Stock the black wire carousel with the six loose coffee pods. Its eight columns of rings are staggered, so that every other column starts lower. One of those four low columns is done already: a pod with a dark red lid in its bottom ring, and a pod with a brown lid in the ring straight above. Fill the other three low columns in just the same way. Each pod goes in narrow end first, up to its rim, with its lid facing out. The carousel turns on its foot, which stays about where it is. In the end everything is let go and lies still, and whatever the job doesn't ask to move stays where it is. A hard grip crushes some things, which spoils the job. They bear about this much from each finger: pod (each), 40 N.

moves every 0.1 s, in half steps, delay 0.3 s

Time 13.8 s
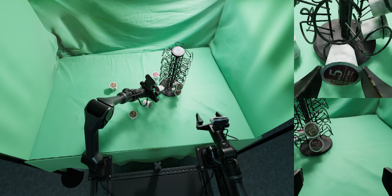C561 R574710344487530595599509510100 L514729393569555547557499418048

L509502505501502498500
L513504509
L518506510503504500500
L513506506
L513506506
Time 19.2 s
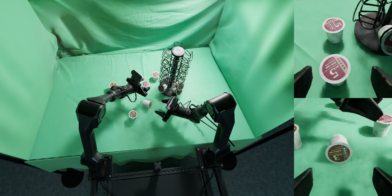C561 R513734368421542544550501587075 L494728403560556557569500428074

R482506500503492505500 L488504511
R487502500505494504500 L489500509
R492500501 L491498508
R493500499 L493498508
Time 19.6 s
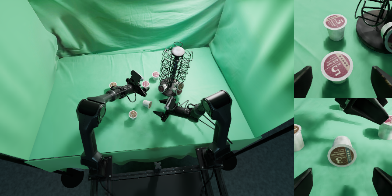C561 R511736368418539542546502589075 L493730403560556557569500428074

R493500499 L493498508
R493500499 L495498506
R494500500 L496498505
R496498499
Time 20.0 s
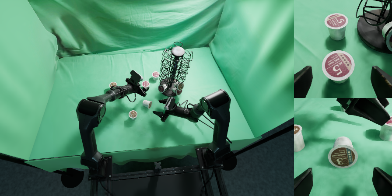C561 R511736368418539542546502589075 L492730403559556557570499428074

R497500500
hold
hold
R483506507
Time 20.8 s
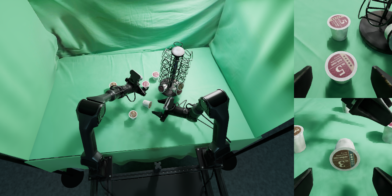C561 R507737369416537540543501590075 L492729404559556558570499429074

R487518515497506497500
R488516514497504497500
R491514513497504497500
R492514512495504496500
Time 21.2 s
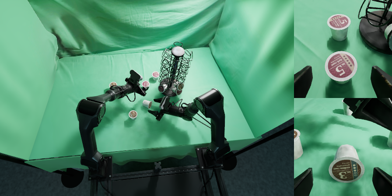C561 R503738371416536540543500590075 L492729404559556558570499429074

R492514512495504496500
R492514512495504496500
R498512509497506497500
R502510507497506497500
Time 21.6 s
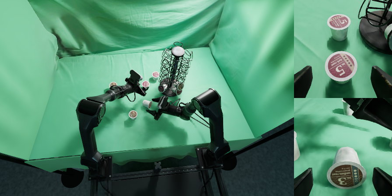C561 R500739372416536540543500590075 L492729404559556558570499429074

R503508505497504497500
R505506504
R505506504
R505506504
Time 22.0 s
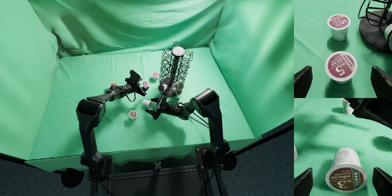C561 R499740373416537541544500590075 L492729404559556558570499429074

R505506504
R505504504
R503502503
hold
hold
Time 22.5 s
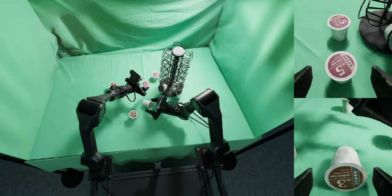C561 R499741373417538541544500590075 L492729404559556558570499429074

hold
R500500500500500500495 L500500500500498500495
R500498500500500500495 L500500500500498500495
R500500500500500500492 L498500499500500500492
R500498500500500500492 L500502497499500502492
R500498500500500500492 L500502497499500502492
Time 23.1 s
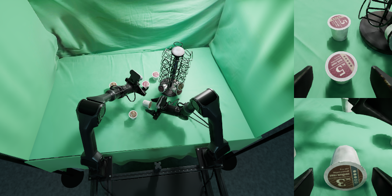C561 R500741373417538541545501590071 L492729404559556558571499429070

R500498500500500500492 L500502497500500503492
R500498500500500500492 L501502498500500500492
R500498500500500500492 L501500498500502500492
R500498500500500500492 L501500498500502500492
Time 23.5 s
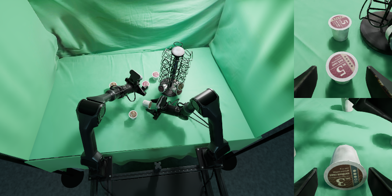C561 R500741373417539541545501589060 L492729404559556558571499430058

R500498500502500501492 L501500498500500500492
R500498500502500501492 L501500498500500500492
R499498502502500501492 L501500498500500500492
R497498500502500501495 L501500498500500500492
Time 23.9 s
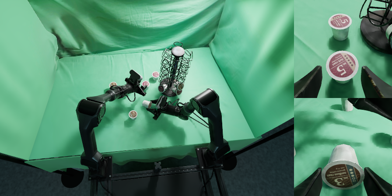C561 R500741373417539541545501589050 L491730404559556558571500429046

R497498500502500501495 L501500498500500500492
R500498500500500500506 L501500498500500500492
L500500500500500500492
L500500500500500500492
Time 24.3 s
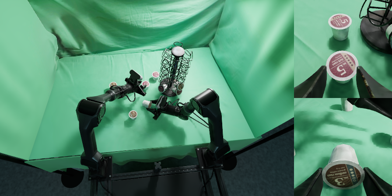C561 R500741373418539541545501589049 L492730404559556558571499429034

L500500500500500500492
L500500500500500500492
L500500500500500500492
L500500500500500500492
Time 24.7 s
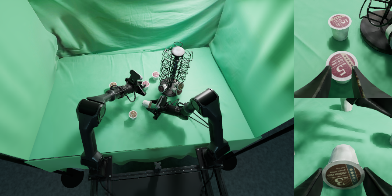C561 R500741373418539541545501589049 L492730404559556558571499429022

L500500500500500500493
L500500500500500500495
L500500500500500500495
L500500500500500500495
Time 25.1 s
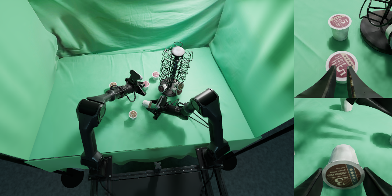C561 R500741373418539541545501589049 L492730404559556558571499429010

hold
hold
hold
hold
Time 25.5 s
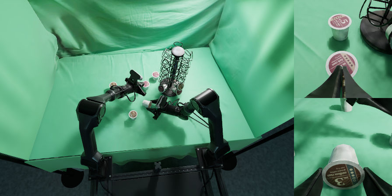C561 R500741373418539541545501589049 L492730404559556558571499429000

R507474495 L504488498501500496500
R514448493 L508478499505500491500
R537442484497512495500 L515468497506500487500
R559454477495526488500 L521462494509502484500
R553480482493524486500 L518470494506502487500
R560498488492530485500 L521470491507502485500
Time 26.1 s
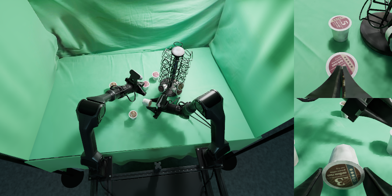C561 R501733373418537542545499589049 L492728404560554559571498430000

R570506492493536483500 L525470490506502484500
R587512491491544479500 L527464487509504484500
R594514492491546479500 L530462486510504482500
R567514492492532485500 L522470490509504487500
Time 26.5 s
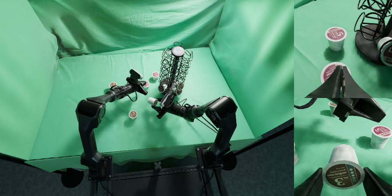C561 R511729370429545554560498580049 L495724403564548561571495430000

R567514492492530488500 L520470489509502487500
R576512489489532488500 L522468487509502487500
R567512489491528489500 L519470487509502489500
R573512492489530491500 L520466486509502489500
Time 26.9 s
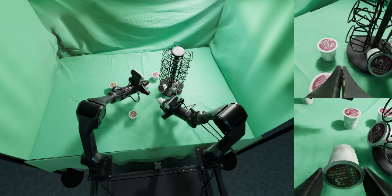C561 R523730369446552566575495566049 L499720402568540562569493428000

R580510493489534491500 L523462483512502489500
R570510492491530492500 L520466486511502491500
R575506499492532493500 L522466484511502491500
R583502505495536496500 L523464483511502491500
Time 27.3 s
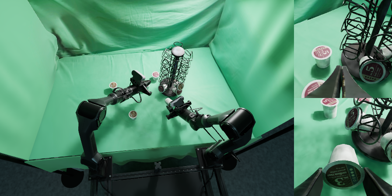C561 R535730368460557572585494552049 L503716400570534563569492428000

R573500507495532496500 L519468484509502492500
R576498513497534497500 L522466484510500495500
R579494518498536499500 L524464484510500495500
R569494515498532499500 L522470487510500495500
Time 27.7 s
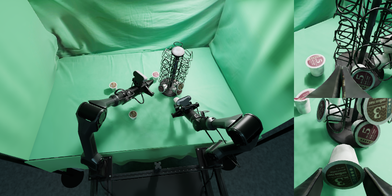C561 R546729369475558577593493535049 L506712397571529564568493427000

R571490519500532500500 L522472487508500497500
R575484523503534500500 L525472487511500496500
R564482524504530501500 L522472487508500497500
R566476525506532502500 L522470487511500496500
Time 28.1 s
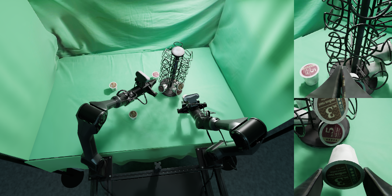C561 R558727372490558581598493518049 L510708395572525565568495427000

R570472529507534504500 L525468487510500495500
R566472528507532504500 L520470489511500496500
R570470526510532504500 L514476493508500497500
R571470525510532504500 L505482497505500497500
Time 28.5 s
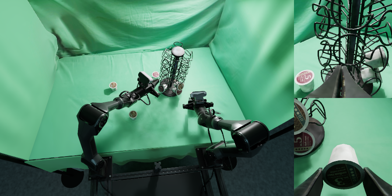C561 R569723376504556583600494499049 L514705393572521566568498426000

R570470523510532504500 L502484501
R547478516507522501500 L502486501
R539480513506518500500 L500486500
R538482511506516500500 L500486500
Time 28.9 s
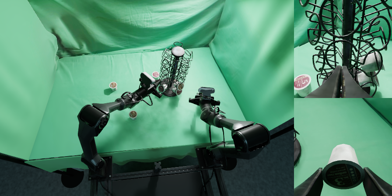C561 R579719380517553583598498482049 L516703392572520566568499426000

R539480513507516501500 L502488501
R536482510507514501500 L502492501
R529484509504512501500 L502494501
R525486508504510501500 L500496500
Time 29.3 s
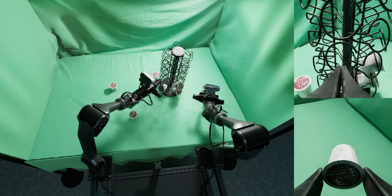C561 R585717381524551583596499473049 L516702392572519566568499426000

R522486508504510501500
R522490505503510500500
R522490505503510500500
R519490506503508500500
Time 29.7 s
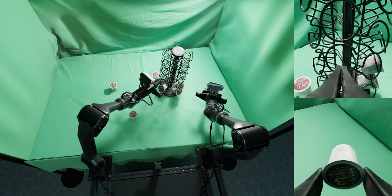C561 R588715382527549583595501468049 L516702392573518566568499426000

R515492505503506500500
R510494504
R507496504
R507496504
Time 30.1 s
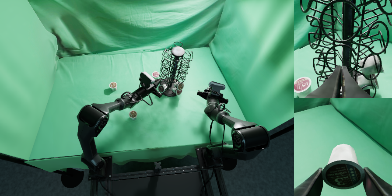C561 R590714383530549582594502465049 L516702392573518566568499426000

R507496504
R506496502
R504498501
hold
hold
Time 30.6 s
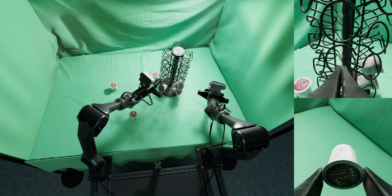C561 R591714383531548582593502464049 L516702392573518566568499426000

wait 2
L515500516
L531500532500502500500
L538508538
L539526534495502503500
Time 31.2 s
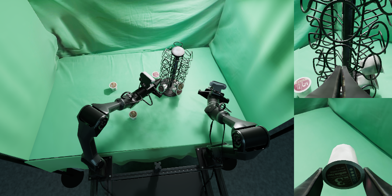C561 R591713383531548582593502464049 L516701393573517567568500426000

L534530513493496505500
L530528496495490506500
L526526485496484505500
L524524481496480505500
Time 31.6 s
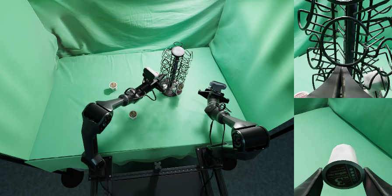C561 R591713383531548582593502464049 L522699399573515567568499426000

L524524481495478506500
L523526480495478506500
L524528481495476506500
L526526483496476505500
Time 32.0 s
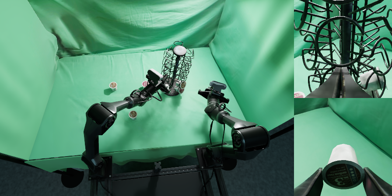C561 R591713383531548582593502464049 L526699396566515574575500434000

L529518488497474503500
L529514491497472503500
L531512495497472503500
L531512495497472503500
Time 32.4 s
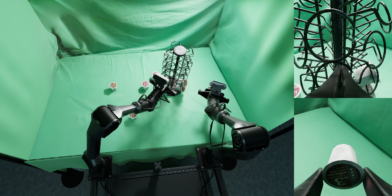C561 R591713383531548582593502464049 L531701393555517582583500444000

L525512498500476503500
L521512500499478504500
L517514502499482504500
L517514502499486504500
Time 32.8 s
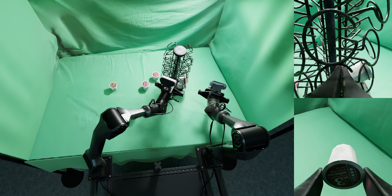C561 R591713383531548582593502464049 L537701392542516589590500457000

L513514498497490503500
L510514495497492503500
L502514489
L499512483499500504500
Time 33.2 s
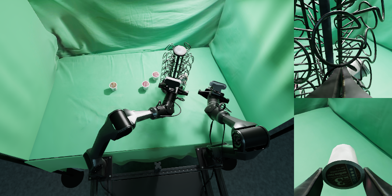C561 R591713383531548582593502464049 L539701392534516593594500466000

L492510472
L487510463499504504500
R470508498497490497500 L480502453
R440516496494482498500 L473496448500502500500
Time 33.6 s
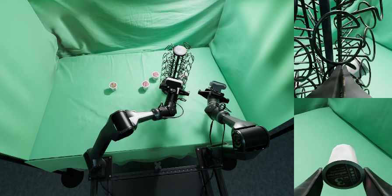C561 R591713383531548582593502464049 L539701391531517594595501468000

R429520494493478499500 L474494454
R425522488493476499500 L457486479501500498500
R425522480494476500500 L442482503501496496500
R420522476493474499500 L428478520501494496500
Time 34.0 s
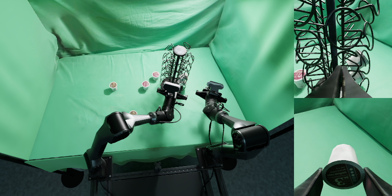C561 R585714383525549583596501471049 L535700383531517593595501468000

R443518480494482500500 L443486520
R446514477496480502500 L443486530500494500500
R440512472496478502500 L442486537499494502500
R428510467496472502500 L438486541499496502500
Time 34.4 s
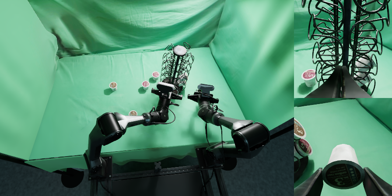C561 R572717381513551585599500484049 L525694385529514595596498471000

R446504474499478502500 L454492532
R444498476500478503500 L451494532500496503500
R434496475502476504500 L447492534499494502500
R427494474502472504500 L442490537497494500500
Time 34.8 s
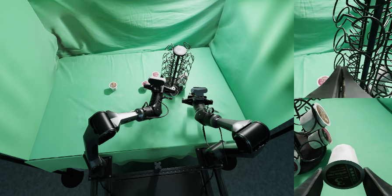C561 R563718378503553585600499497049 L515690391524513596597496476000

R445494479502478504500 L452494528
R451490487503482503500 L458498522499496502500
R453488491503484503500 L463500518499496502500
R454486495505486504500 L469502515499496502500
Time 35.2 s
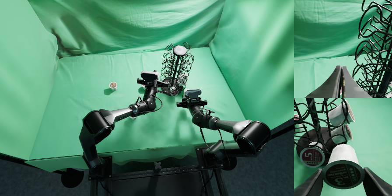C561 R553718375493552585600500509049 L506686397519512597598494482000

R460486497505488504500 L470504514497496500500
R466488500503490503500 L475506510
R472490499503490503500 L481508507497498500500
R476492500503492500500 L483510507
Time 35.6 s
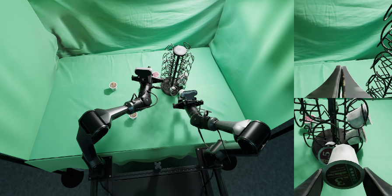C561 R547716374486551585599501516049 L500683400515511598599493486000

R476494498502492501500 L486510507
R474494499502492501500 L485510505496500502500
R477494499502492501500 L485508505496500502500
R480496499502492501500 L492510503
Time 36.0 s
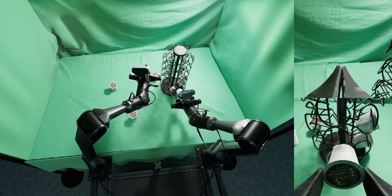C561 R544715374483549585598501519049 L496682401513510599599492488000

R484498497 L496514502
R487498497 L499516502
R490500496 L500516500
R490500496 L500516500
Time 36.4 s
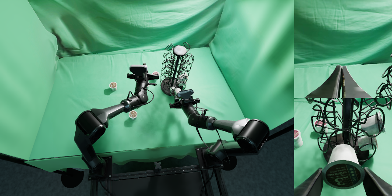C561 R542714374481548585598501522049 L495681402512510599599491489000

R490500496 L500516500
R493500496 L500514500
R494500498 L500510500
R496502499 L500506500
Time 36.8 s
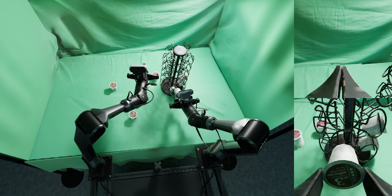C561 R541714374480548585597501522049 L495682402512511599599492489000

hold
hold
hold
hold
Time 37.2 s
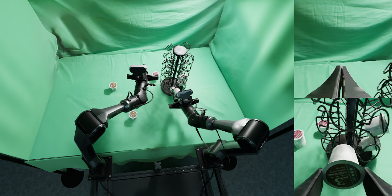C561 R541714374479548585597501523049 L494683402513512598599492488000

R502500513500504500500
R503498527500508500500
R503498524500508500500
R504500522500508500500
R507504522498508499500
